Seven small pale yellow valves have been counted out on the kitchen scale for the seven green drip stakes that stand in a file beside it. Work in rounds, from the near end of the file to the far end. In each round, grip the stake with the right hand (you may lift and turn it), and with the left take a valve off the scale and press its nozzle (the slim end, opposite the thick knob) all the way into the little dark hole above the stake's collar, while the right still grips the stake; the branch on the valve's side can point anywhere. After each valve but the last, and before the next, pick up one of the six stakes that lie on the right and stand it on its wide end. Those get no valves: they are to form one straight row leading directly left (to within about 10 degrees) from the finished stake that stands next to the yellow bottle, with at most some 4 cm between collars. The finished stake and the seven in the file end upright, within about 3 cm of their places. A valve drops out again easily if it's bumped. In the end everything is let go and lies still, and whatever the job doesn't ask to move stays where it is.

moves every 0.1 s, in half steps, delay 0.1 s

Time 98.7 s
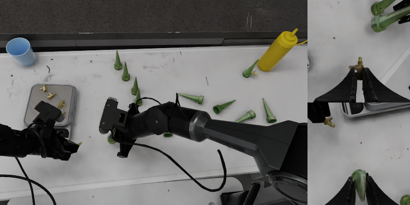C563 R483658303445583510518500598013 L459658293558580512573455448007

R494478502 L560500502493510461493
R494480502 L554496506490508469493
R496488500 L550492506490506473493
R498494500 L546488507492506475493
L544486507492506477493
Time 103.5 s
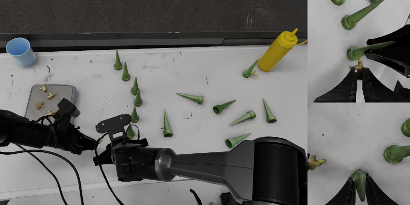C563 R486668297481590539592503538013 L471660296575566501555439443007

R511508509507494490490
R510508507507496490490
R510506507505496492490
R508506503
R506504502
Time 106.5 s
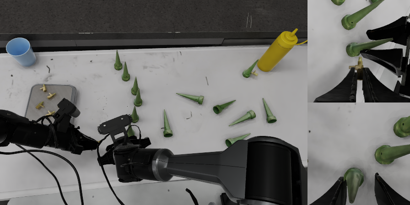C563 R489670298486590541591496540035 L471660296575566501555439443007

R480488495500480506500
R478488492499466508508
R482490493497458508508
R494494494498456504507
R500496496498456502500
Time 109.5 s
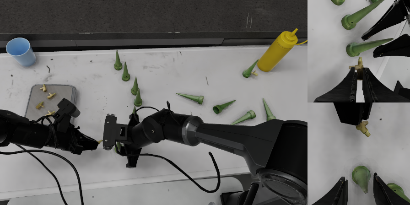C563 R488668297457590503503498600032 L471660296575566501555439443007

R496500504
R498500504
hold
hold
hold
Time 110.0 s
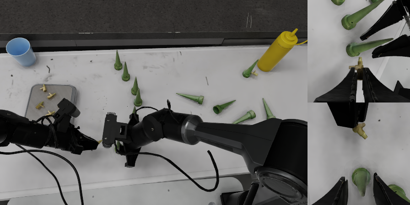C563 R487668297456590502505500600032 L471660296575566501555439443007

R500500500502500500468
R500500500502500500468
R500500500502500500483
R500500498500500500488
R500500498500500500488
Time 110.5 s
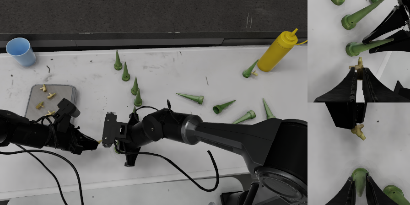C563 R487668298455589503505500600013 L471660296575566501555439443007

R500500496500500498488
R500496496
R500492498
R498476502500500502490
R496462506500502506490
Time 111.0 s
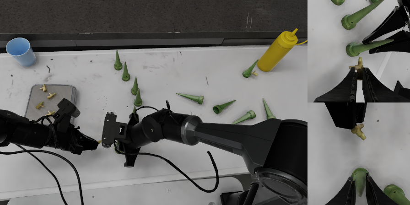C563 R487668297456590503506500600013 L471660296575566501555439443007

R487444517501508516490
R480432529500516524490
R478436532500518526490
R476442532500516524490
R482460525503510518490
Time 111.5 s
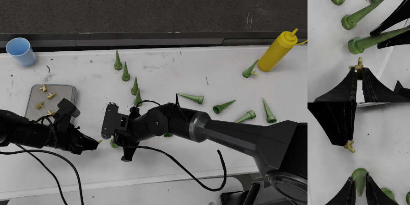C563 R485660300448585506513501599013 L471660296575566501555439443007

R489472517503506510490
R493478510504502506490
R495482508504502506490
R495482508504502506490
R495484508
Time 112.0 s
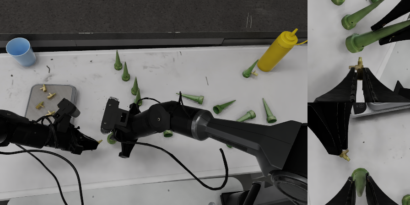C563 R483657302444583508516502599013 L471660296575566501555439443007

R498488506
R498492504
R498496502
hold
hold
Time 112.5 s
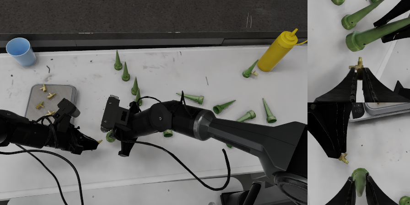C563 R483656303443582509517501599013 L471660296575566501555439443007

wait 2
L506498502
L512498505
L516498507
L517496511
L517494517
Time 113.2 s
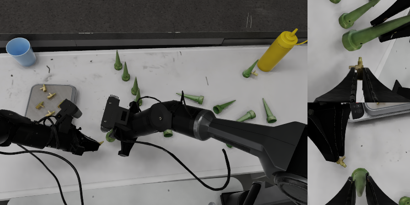C563 R483656303443581509517501599013 L473660295575566499554438443007

L519494519
L513496519
L509496517
L505498514
L503498512
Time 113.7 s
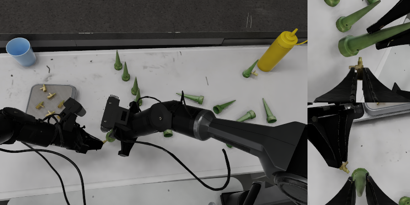C563 R483656303443581509517501599013 L475659296575566499554438443007

L503498512
L503498512
L503498512
L501498508
L500498504
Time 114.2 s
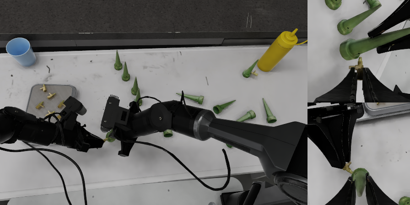C563 R483656303443581509517501599013 L475659298575566501554439443007

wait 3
L502498502
L504498502
L504498502
L504500502
L504504504
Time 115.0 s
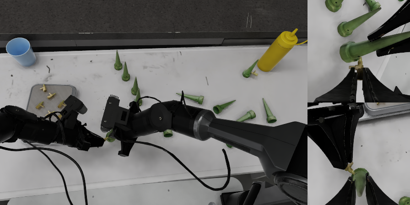C563 R483656303443581509517501599013 L476659298575566501555439443007

L504506504
L500506506
L497502508
L497502508
L498502506
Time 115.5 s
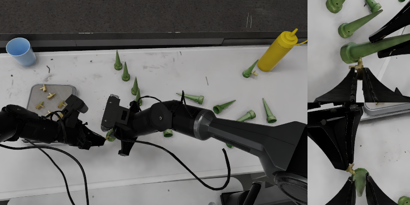C563 R483656304443581510517501599013 L476659299575566501555438443007

L498502504
L498502502
L498502502
L498502502
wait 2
L498502504
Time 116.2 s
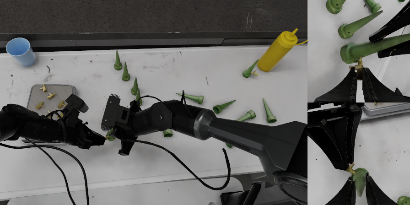C563 R483656304443581510517501598013 L476659299575566501554438443007

L496502506
L496502504
L498500504
L498500504
L498502504
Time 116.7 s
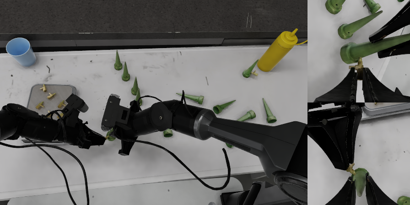C563 R483656304443581510517500598013 L476659300576565500554438442007

L498502502
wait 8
L504500504
L508500505
L510500507
L511502511
L508502507
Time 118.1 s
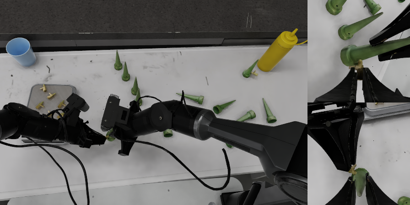C563 R483656304443581510517500599013 L477659300575566500554438443007

L502500504
hold
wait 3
L502500500500500500514
hold
L502500502500498500519
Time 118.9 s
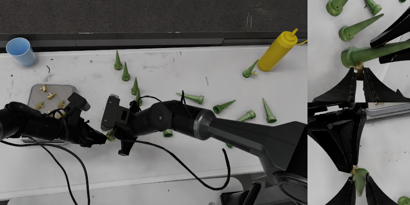C563 R483656303443581509517501599013 L477660301574567501555439443014

L504494496498502496510
L504494494498502496506
R502498504 L505494492
R502498504 L505494492
R502500504 L504494494
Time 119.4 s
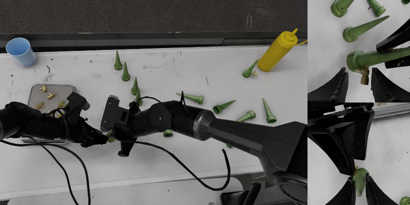C563 R482656303443581509516501599013 L477660301574567502556439444029

R502500504 L498494494
R502500504 L494494494
L483486491504500500500
L473476488506498500500
R502506500498500496490 L465462483516492501500
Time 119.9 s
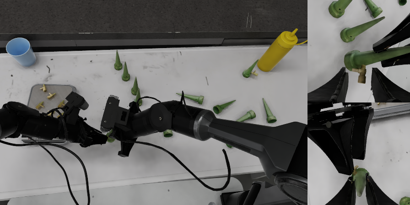C563 R482655303443581509516501599013 L476658301575566502555439443029

R504510498498500494490 L463454479522488500500
R511526487497500486490 L467450480528482500500
R518540477493500481490 L471452484530482500500
R516538479493500481490 L481470491522486502500
R516544477495498484490 L484482497518488501500
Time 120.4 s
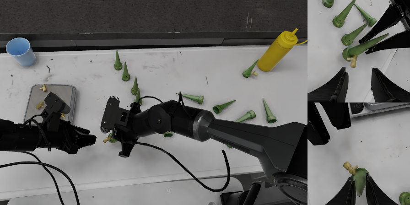C563 R484657302446584509518501598013 L470648298575563520559449438029

R516546479495498484490 L486488503514488501500
R513546481495498486490 L488490505512488501500
R513542485497498486490 L489496507508490501500
R513540487497498490490 L491502509504490502500
R511538489499500492490 L491506509502492502500
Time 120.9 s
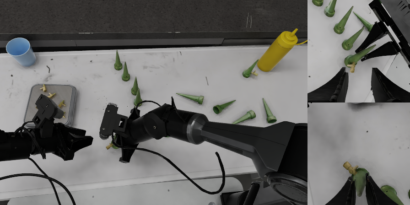C563 R485662299452587507517502598013 L469644297575561527561453436029

R511538489499500492490 L491506509502492502500
R509534491498500494490 L491508509500492502500
R509532493 L493508510500494502500
R509534493 L493506510500494502500
R507530492 L495504508
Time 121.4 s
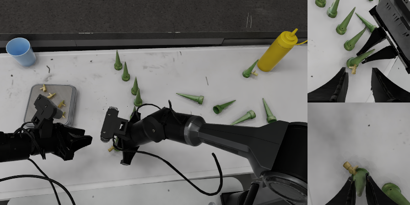C563 R486665299454588507518502598013 L468644297574561529563455437029

R507524492 L498504504
R507520492
R507518492
R507518492
R507518492
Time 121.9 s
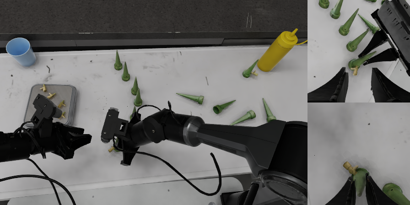C563 R486666299454588507518502598013 L467645298573561531564455438029

R504516494
R504510496
R502504498
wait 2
R502502498500498500514
R502502498500498500514
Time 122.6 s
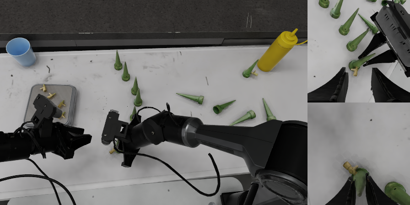C563 R487668298455589506517502598014 L467645298573561531564455438029

R500502500500500498511
hold
hold
R498496504
R496496502
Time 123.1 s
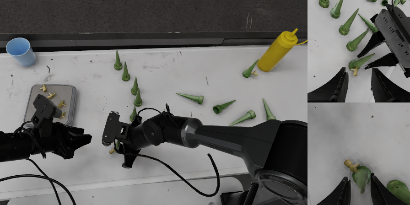C563 R488669297456590506518502598025 L467645298573561531564455438029

R498490502 L498500502
R502486502 L496502502502500502500
R512468499502500504500 L487504507504498504500
R522452498 L479508511507498509500
R540436501507504511500 L465514517509498515500
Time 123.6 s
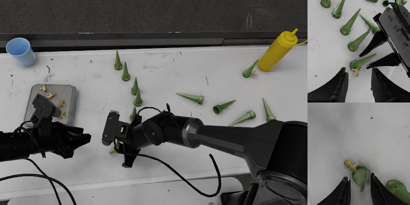C563 R488667298455589506517502598025 L467645299572561532565455439029

R558436502509508513500 L454520521513498519500
R548458501507508509500 L467516514509500515500
R553478520504508500500 L463516517511502517500
R562494537503508492500 L457518519511502519500
R561500539501508490500 L459516519509502519500
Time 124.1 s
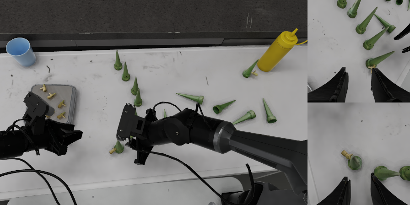C563 R496657300451586513522498598025 L460648302566566537570463439029

R563510543497506484500 L458514521509502521500
R565516547496504478500 L458514525509504521500
R568520555494506475500 L454514527511504521500
R568524561492506473500 L450516526511506521496
R570526561488506471500 L450514526510506523500
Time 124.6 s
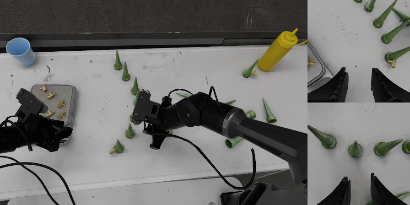C563 R508658310461591514526496596025 L451652306559571539574473438028

R570526559486506471500 L450514526508506523500
R572526557486506471500 L450514526508508523500
R572526555486506471500 L450516524506508523500
R572526553486506469500 L450516524506510523500
R574524554484506469500 L450514524506510523500
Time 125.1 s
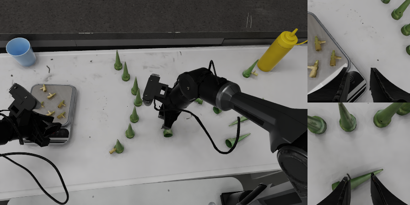C563 R520662323479597510529497596025 L443655310552576539574483435025

R576524552484504469500 L450514524508510523500
R579522550484504469500 L450514524508512523500
R575520546484504469505 L454512523507512521500
R569516539486504471505 L461508519507510519500
R562512529486504475500 L467504514507508517500
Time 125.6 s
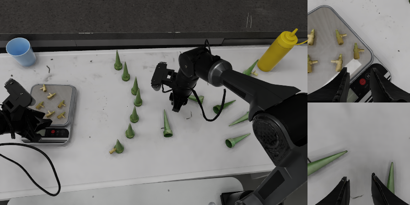C563 R532666337497600504531497595028 L435659314546580538572491431025

R555508522488502477500 L471502512507508515500
R547506513489502481500 L475500510505508512500
R541502509489502483500 L477500510505506512500
R538500505491502485500 L481498509505506512500
R534498500491502487500 L483498507505506510500
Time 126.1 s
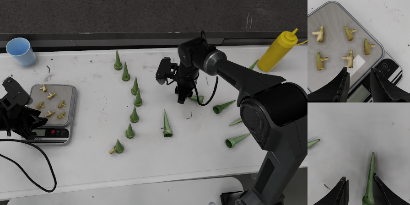C563 R539669343507600500532498595030 L431660316544582538571495430025

R534498498493502487500 L483496507505506510500
R534498498493502487500 L481496507505506510500
R534498498493502487500 L481496507505506510500
R532496496491502487500 L483496507505506510500
R527494492493502489500 L488496505505504510500
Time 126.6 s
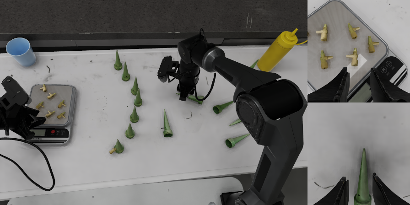C563 R542670346511599499532498595030 L430661317543582538570496428025

R523492490493502491500 L490496505503504508500
R521492487494502494500 L490494503503504508500
R521492487494502494500 L490494503503504508500
R521492485494502494500 L490494503503504508500
R521492485494502494500 L492494503504502506500
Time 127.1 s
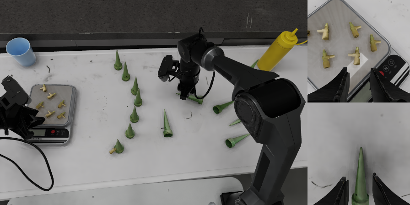C563 R542670346513599498532498595030 L429661317542583537569497428025

R517492487494502494500 L494494504
R513494491496502496500 L498494502
R506494494 L498494502
R504494498 L498496502
R502496498
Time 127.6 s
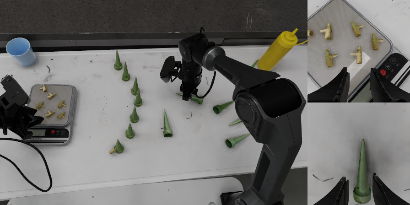C563 R545670345515599495533500594030 L428661317540583538568500427025

hold
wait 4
R502508502498500496500
R506516504497502490500
R506526504495502488500
R502532504493502485500
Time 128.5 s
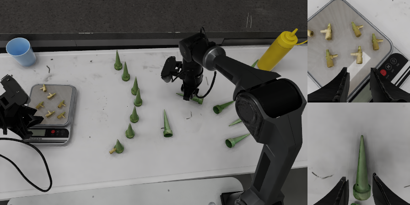C563 R546670345518598494534499594030 L428661317540583538568500427025

R498530504495500488500
R498526504495500490500
R498518502497500492500
R498516500497498492500
R498518498495498492500
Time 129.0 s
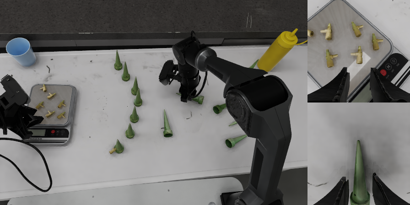C563 R547675345524597492535499594030 L428661317540583538568500427025

R496520498495498492500
R496514498494498494500
R498508498496500494500
R498504498
hold
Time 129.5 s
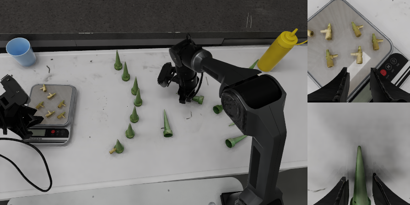C563 R547678345526596491535499594030 L428661317540583538568500427025

hold
hold
hold
R502500494
R504498494
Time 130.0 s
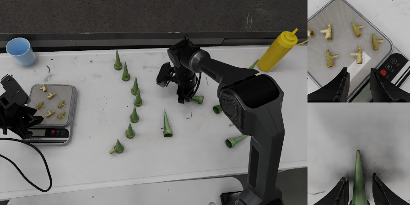C563 R546678346527596492535498594030 L428661317540583538568500427025

R505496492
R505496492
R505498492
R505498492
R505496492
R505498492494500498470
R505498492494500498470
R505498492494500498484
R505498492494500498489
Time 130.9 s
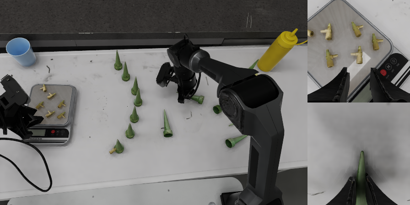C563 R546678346527596492534498594012 L428661317540583538568500427025

R505498490494500498489
R505498492494500498489
R505492492496500498490
R505484492498500500490
R507466492504502502490
R508448495512504505490
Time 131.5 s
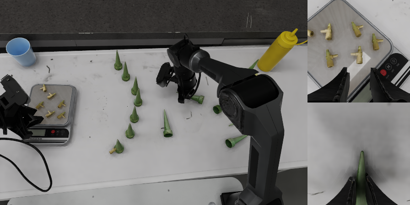C563 R546678346527596493534498594012 L428661317540583538568500427025

R518442497521510512490
R526448504529516516490
R529460518538522523490
R519468538550522530490
R508472559562522535490
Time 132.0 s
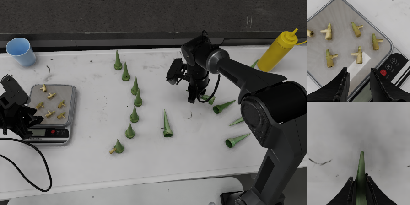C563 R553667341524597496542493590012 L428661317540583538568500427025

R501472574569520539490
R498470580571520539490
R498468582573522539490
R500468582573522539490
R502468586573524539490
